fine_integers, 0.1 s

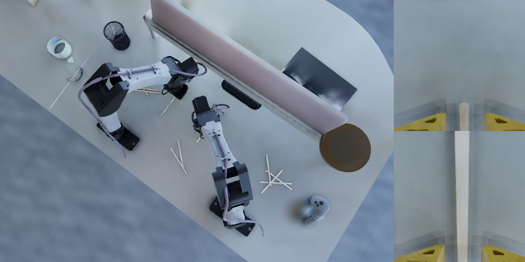R 236 -2 16, -1 -1 -100, 0 -100 1, 21. L 303 201 18, -2 0 -100, 0 -100 0, 22. Camera 124 -43 964, 9 7 -99, 58 -81 -1
23623,-222,1647,31270,51,-213,2090,30336,20124,1838,31376,-56,-340,2175

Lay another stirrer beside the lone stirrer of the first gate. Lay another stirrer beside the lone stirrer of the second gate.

24205,-817,3438,31557,133,14,2152,31089,20235,3160,31311,-58,163,2248
